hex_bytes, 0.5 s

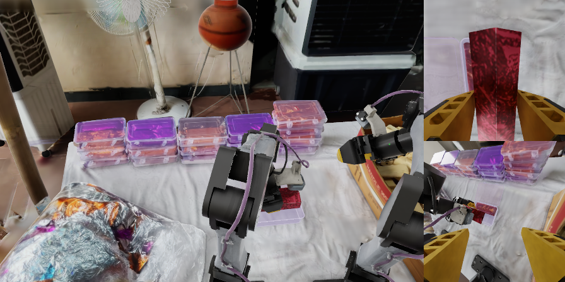R 362 604 621, -52 73 43, 83 33 44, 79. L 171 760 603, 28 96 7, 10 5 -99, 55. Camera 855, 0 67 74, 100 0 0

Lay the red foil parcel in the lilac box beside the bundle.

8008008008008008002628698289108AE6F782271F
